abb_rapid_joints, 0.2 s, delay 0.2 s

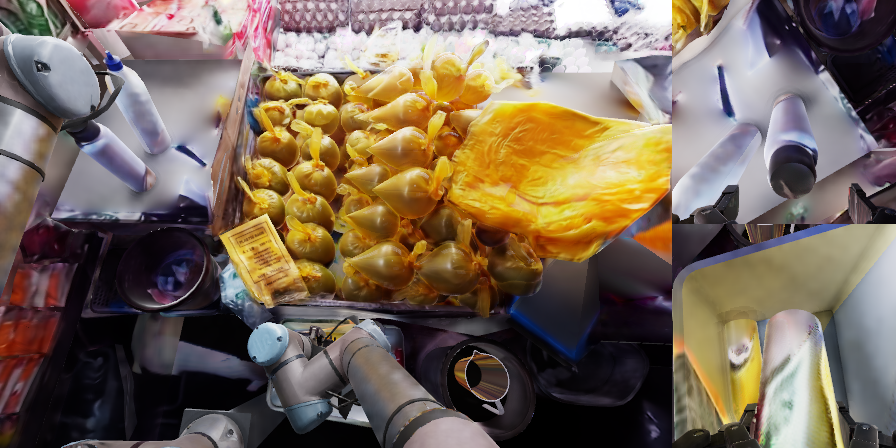R joints 127 -69 139 -145 -98 -42, 201 21 -82, -10 -25 -96, -98 17 6, 63. L joints 93 -80 77 -102 -72 -45, 620 495 388, 24 32 -91, -78 63 1, 88. Camera 227 -56 821, 38 5 -92, 4 -100 -4
T_ROB_R: MoveAbsJ [126.7,-69.5,138.7,-145.4,-98.0,-42.3], vmax, fine, tool0;
T_ROB_R: g_MoveTo 63.0;
T_ROB_L: MoveAbsJ [92.8,-79.9,77.0,-102.4,-72.1,-45.3], vmax, fine, tool0;
T_ROB_L: g_MoveTo 87.6;

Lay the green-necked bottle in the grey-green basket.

T_ROB_R: MoveAbsJ [125.8,-57.3,140.4,-151.1,-99.6,-49.8], vmax, fine, tool0;
T_ROB_R: g_MoveTo 22.5;
